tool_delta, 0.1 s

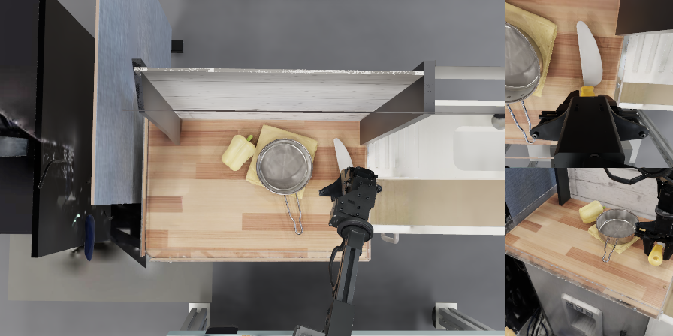R 165 1017 14, 2 100 0, 100 -2 6, 24. Camera 1051, 0 100 5, 100 0 0

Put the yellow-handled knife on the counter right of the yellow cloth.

R499500510502500502476
